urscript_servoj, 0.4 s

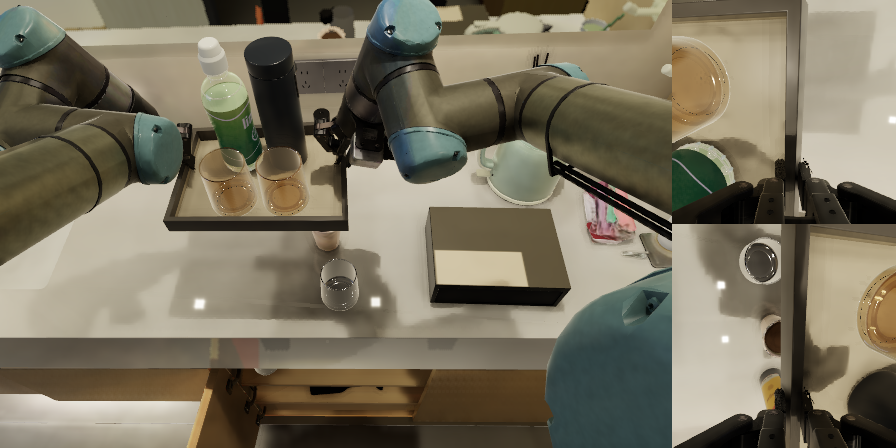R joints 105 -79 107 -137 -80 17, 536 25 291, 26 26 -93, -4 97 25, 14. L joints 81 -88 117 -137 -103 -11, 532 301 290, 25 -25 -93, 2 97 -26, 13. Camera 2 2 864, 57 5 -82, 2 -100 -4
servoj([1.8375, -1.3793, 1.8638, -2.3858, -1.3980, 0.3054]) # right
rq_move(215) # right
servoj([1.4142, -1.5406, 2.0475, -2.3864, -1.7971, -0.1908]) # left
rq_move(217) # left

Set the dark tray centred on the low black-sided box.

servoj([1.7711, -1.4487, 1.8881, -2.3282, -1.3782, 0.2474]) # right
rq_move(254) # right
servoj([1.3351, -1.5698, 2.0216, -2.3456, -1.7756, -0.2593]) # left
rq_move(254) # left
